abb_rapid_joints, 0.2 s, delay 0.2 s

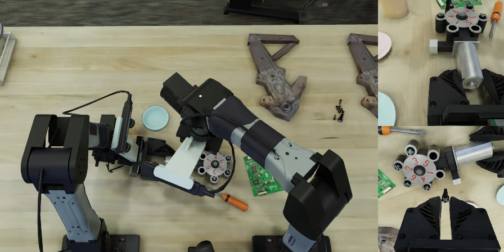R joints 44 104 91 -76 0 -115, 253 -13 108, 2 1 -100, 35 94 2, 11. L joints -1 114 42 -31 72 104, 230 65 14, -8 -95 -30, -100 8 0, 29. Camera -14 7 893, 38 1 -93, 1 -100 -1
T_ROB_R: MoveAbsJ [44.3,104.0,91.4,-76.3,0.5,-115.0], vmax, fine, tool0;
T_ROB_R: g_MoveTo 11.4;
T_ROB_L: MoveAbsJ [-0.7,114.4,42.1,-30.8,72.1,103.5], vmax, fine, tool0;
T_ROB_L: g_MoveTo 28.7;

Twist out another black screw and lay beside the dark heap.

T_ROB_R: MoveAbsJ [30.8,90.4,79.0,-71.9,9.2,-84.2], vmax, fine, tool0;
T_ROB_R: g_MoveTo 0.0;
T_ROB_L: g_MoveTo 0.0;
